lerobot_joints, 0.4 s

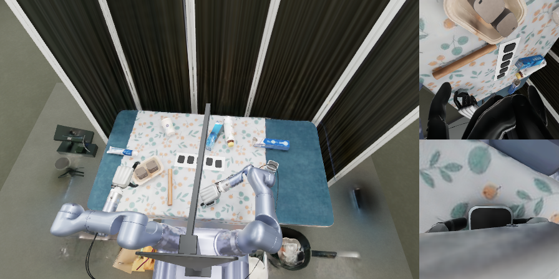R joints 78 -101 -18 -44 -140 68 18, 251 -21 17, -18 -10 -98, -47 88 -1, 62, tips -15 84 131, -25 135 142, -30 80 93, -38 85 71, -52 85 59. L joints -6 -69 1 -94 91 88 12, 311 358 183, 37 -64 -68, 88 1 47, 100, tips 29 66 137, 37 154 136, 34 78 80, 43 82 63, 56 84 49. Camera -140 -34 1329, 52 3 -86, 7 -100 1
{"right_j1.pos": 78.0, "right_j2.pos": -100.9, "right_j3.pos": -18.0, "right_j4.pos": -44.5, "right_j5.pos": -140.4, "right_j6.pos": 68.0, "right_j7.pos": 18.4, "right_grip.pos": 62, "right_thumb_x.pos": -15.1, "right_thumb_y.pos": 83.9, "right_thumb_z.pos": 130.8, "right_index_x.pos": -24.9, "right_index_y.pos": 135.0, "right_index_z.pos": 142.1, "right_middle_x.pos": -29.5, "right_middle_y.pos": 79.9, "right_middle_z.pos": 93.5, "right_ring_x.pos": -37.7, "right_ring_y.pos": 84.9, "right_ring_z.pos": 71.2, "right_little_x.pos": -51.9, "right_little_y.pos": 84.8, "right_little_z.pos": 58.7, "left_j1.pos": -6.3, "left_j2.pos": -68.7, "left_j3.pos": 0.6, "left_j4.pos": -94.0, "left_j5.pos": 90.8, "left_j6.pos": 88.5, "left_j7.pos": 11.7, "left_grip.pos": 100, "left_thumb_x.pos": 29.5, "left_thumb_y.pos": 66.3, "left_thumb_z.pos": 137.3, "left_index_x.pos": 36.7, "left_index_y.pos": 154.0, "left_index_z.pos": 136.4, "left_middle_x.pos": 34.1, "left_middle_y.pos": 78.2, "left_middle_z.pos": 80.1, "left_ring_x.pos": 43.3, "left_ring_y.pos": 81.6, "left_ring_z.pos": 63.3, "left_little_x.pos": 56.1, "left_little_y.pos": 83.6, "left_little_z.pos": 48.6}

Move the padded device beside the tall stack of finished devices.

{"right_j1.pos": 77.7, "right_j2.pos": -101.3, "right_j3.pos": -18.0, "right_j4.pos": -43.5, "right_j5.pos": -140.4, "right_j6.pos": 68.8, "right_j7.pos": 18.7, "right_grip.pos": 46, "right_thumb_x.pos": -14.8, "right_thumb_y.pos": 85.5, "right_thumb_z.pos": 129.4, "right_index_x.pos": -25.0, "right_index_y.pos": 132.9, "right_index_z.pos": 141.9, "right_middle_x.pos": -29.5, "right_middle_y.pos": 79.9, "right_middle_z.pos": 93.5, "right_ring_x.pos": -37.7, "right_ring_y.pos": 84.9, "right_ring_z.pos": 71.2, "right_little_x.pos": -51.9, "right_little_y.pos": 84.8, "right_little_z.pos": 58.7, "left_j1.pos": -6.3, "left_j2.pos": -68.7, "left_j3.pos": 0.6, "left_j4.pos": -94.0, "left_j5.pos": 90.8, "left_j6.pos": 88.5, "left_j7.pos": 11.7, "left_grip.pos": 100, "left_thumb_x.pos": 29.5, "left_thumb_y.pos": 66.3, "left_thumb_z.pos": 137.3, "left_index_x.pos": 36.7, "left_index_y.pos": 154.0, "left_index_z.pos": 136.4, "left_middle_x.pos": 34.1, "left_middle_y.pos": 78.2, "left_middle_z.pos": 80.1, "left_ring_x.pos": 43.3, "left_ring_y.pos": 81.6, "left_ring_z.pos": 63.3, "left_little_x.pos": 56.1, "left_little_y.pos": 83.6, "left_little_z.pos": 48.6}
